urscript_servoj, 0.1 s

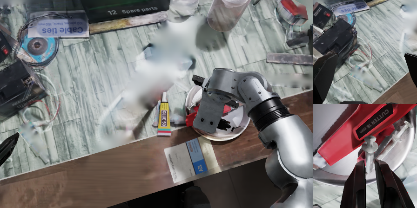R joints -80 -37 69 43 -38 -43 59, 337 -131 36, 12 -3 -99, 32 95 1, 10. L joints -4 48 54 -41 1 85 -82, 219 290 190, 75 -28 -59, -32 -95 5, 82. Camera 159 1 713, 22 -1 -98, 3 -100 1
servoj([-1.3905, -0.6509, 1.1959, 0.7495, -0.6583, -0.7510, 1.0261]) # right
rq_move(223) # right
servoj([-0.0764, 0.8400, 0.9450, -0.7183, 0.0176, 1.4835, -1.4290]) # left
rq_move(0) # left

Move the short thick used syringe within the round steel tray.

servoj([-1.3928, -0.6611, 1.1935, 0.7416, -0.6429, -0.7596, 1.0465]) # right
rq_move(255) # right
